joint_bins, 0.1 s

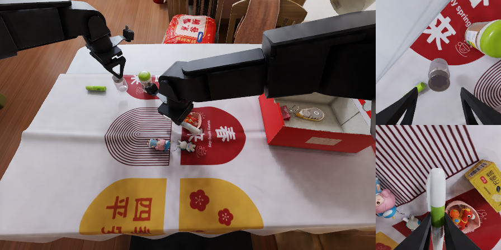R joints -71 7 104 -88 -82 -27 72, 489 49 49, -5 0 -100, 84 -53 -4, 17. L joints 79 -36 -101 60 84 -19 -69, 660 274 93, 0 0 -100, -71 -71 0, 60. Torso joints 80. Base. Camera 217 23 500, 49 0 -87, 1 -100 1

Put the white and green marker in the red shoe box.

120 141 128 118 126 139 128 25 128 128 128 128 128 128 128 156 128 128 128 128
